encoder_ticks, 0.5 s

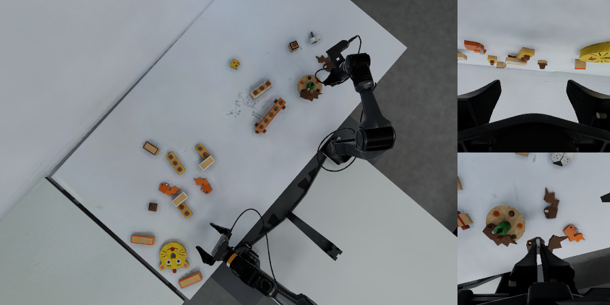R joints -43 82 -62 1 68 -27, 207 -477 111, 1 -4 -100, -24 -97 4, 6. L joints 4 3 0 5 25 -10, 170 319 91, 88 12 -46, -18 98 -7, 100. Camera 284 52 1340, 3 -3 -100, -75 -66 0
1558,2983,1340,2065,2827,1739,6,2092,2085,2053,2106,2334,1932,100

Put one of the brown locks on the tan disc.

1604,2963,1317,2059,2852,1519,0,2092,2085,2053,2106,2334,1932,100
